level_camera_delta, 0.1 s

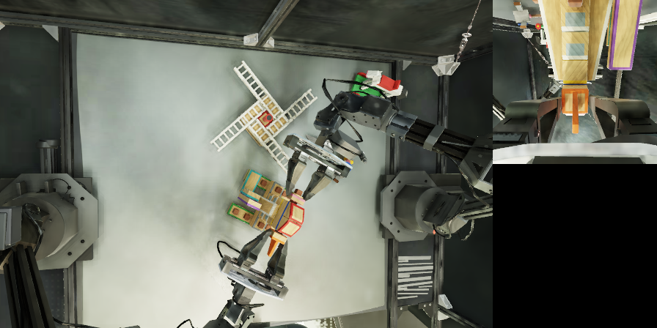R 247 553 -85, -48 2 -88, 88 1 -48, 30. L 199 548 -175, 47 0 88, -88 0 47, 31. Camera 711, 24 97 -4, 97 -24 0

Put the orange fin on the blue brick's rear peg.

R497499487500498501470 L502502514500497500469
